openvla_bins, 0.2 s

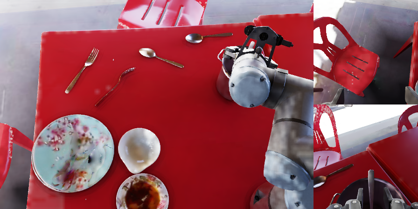R 260 -141 872, 28 -36 89, 92 36 -14, 34. L -564 26 464, -19 1 98, 94 -30 19, 88. Camera 875, 4 -46 -89

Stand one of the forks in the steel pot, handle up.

128 128 128 128 128 128 98 128 128 128 128 128 128 255
